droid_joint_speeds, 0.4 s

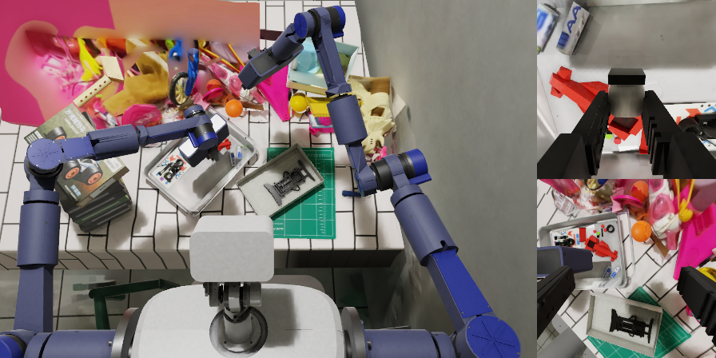R joints 7 103 78 -42 26 97 -17, 662 -14 308, 10 37 -92, 66 -72 -22, 66. L joints -31 86 29 -72 -101 63 70, 539 131 77, 1 -1 -100, -71 70 -1, 19. Camera 78 -44 1317, 29 0 -96, 0 -100 0

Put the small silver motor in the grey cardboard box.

[0.00, 0.00, 0.00, 0.00, 0.00, 0.00, 0.00, 0.19, -0.01, 0.30, 0.00, 0.00, -0.01, 0.01, -0.72, 0.92]
